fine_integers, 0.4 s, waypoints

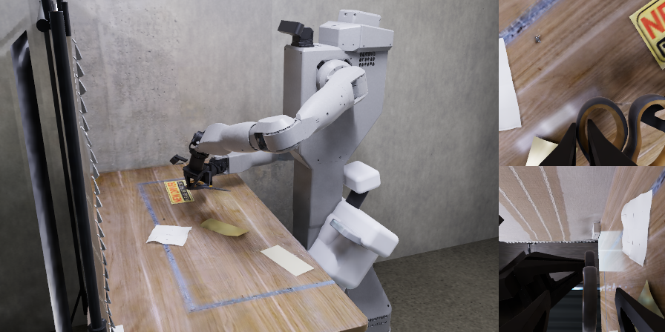R 538 -59 129, 67 74 1, 0 1 -100, 54. L 574 -3 131, 24 -19 -95, -60 -80 1, 9. Camera 957 1766 874, -32 -88 -34, -94 34 0
53808,-5931,12918,-14843,5759,-5785,5427,57430,-314,13069,28552,-9435,4348,941

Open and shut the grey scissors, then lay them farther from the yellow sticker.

48573,-13201,12764,-14270,7640,-7734,5517,55208,7775,10878,25214,-13528,3317,0
